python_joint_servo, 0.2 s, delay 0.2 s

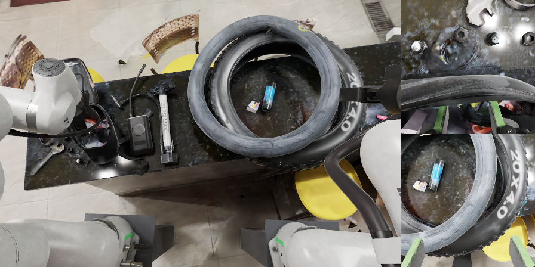R joints -2 -62 -6 -160 -3 126 -5, 350 -353 396, 46 -1 -89, 3 -100 2, 91. L joints -3 -1 20 -156 26 149 -128, 354 438 77, -13 19 -97, 83 56 0, 49. Camera 65 -4 923, 32 3 -95, 3 -100 -2
right.servo_j([-0.042, -1.084, -0.110, -2.799, -0.059, 2.195, -0.091])
right.gripper.move(0.091)
left.servo_j([-0.061, -0.019, 0.346, -2.725, 0.448, 2.594, -2.239])
left.gripper.move(0.049)

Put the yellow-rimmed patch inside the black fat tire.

left.servo_j([-0.055, 0.034, 0.351, -2.726, 0.459, 2.646, -2.256])
